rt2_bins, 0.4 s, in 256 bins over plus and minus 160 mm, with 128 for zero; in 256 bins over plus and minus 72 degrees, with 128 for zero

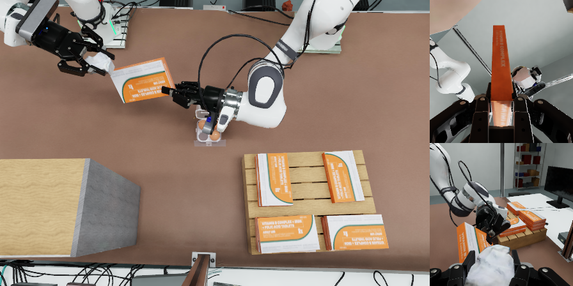R 464 -263 449, 30 89 -34, 95 -32 0, 52. L 476 -115 353, -23 -97 3, 80 -17 57, 26. Camera 876 35 1040, -32 0 -95, -2 100 0

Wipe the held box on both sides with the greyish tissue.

0 103 136 128 128 128 153 222 128 128 128 148 202 135 255
